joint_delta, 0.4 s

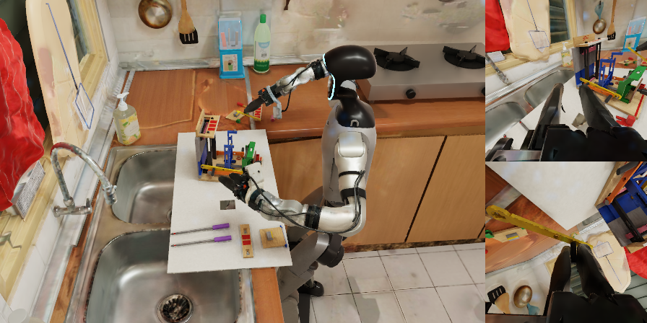R joints -41 -106 52 -22 -45 -10 11, 329 -217 117, 81 26 -53, 5 86 51, 8. L joints 5 60 1 -11 -51 -3 -30, 323 186 141, 78 -62 -5, -62 -77 -18, 23. Camera 143 1033 919, 12 -76 -64, -99 -16 0

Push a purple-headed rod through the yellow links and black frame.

R518503513498473536383492 L500500500500500500500501
